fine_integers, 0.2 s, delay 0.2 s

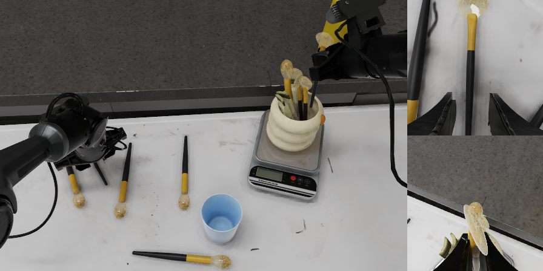R 486 -224 270, 69 35 -64, 45 -89 0, 7. L 455 210 32, 29 15 -95, 50 -87 1, 29. Camera 8 -8 717, 59 -2 -81, -4 -100 0
48582,-22371,26980,-26009,-6153,-12259,677,45469,20972,3190,-29246,-7825,-4909,2872

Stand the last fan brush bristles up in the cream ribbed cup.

48158,-21871,22226,-26019,-6350,-12175,310,45749,21276,1133,-29173,-7745,-4780,2606
